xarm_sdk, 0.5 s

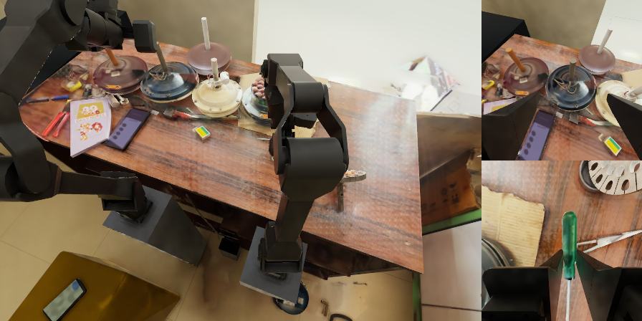R 315 -137 80, 5 -28 -96, -98 -19 0, 13. L 330 311 272, 71 24 -67, 31 -95 0, 86. Camera -80 -136 605, 47 17 -87, 33 -94 0
right.set_servo_cartesian([314.5, -136.8, 79.8, 179.7, -16.7, -78.7])
right.set_gripper_position(128)
left.set_servo_cartesian([330.5, 311.3, 271.7, -179.6, -48.3, 18.0])
left.set_gripper_position(850)

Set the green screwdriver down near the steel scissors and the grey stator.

right.set_servo_cartesian([342.4, -204.5, 18.5, 180.1, -16.7, -94.7])
right.set_gripper_position(0)
left.set_servo_cartesian([330.5, 311.4, 271.8, -179.6, -48.3, 18.0])
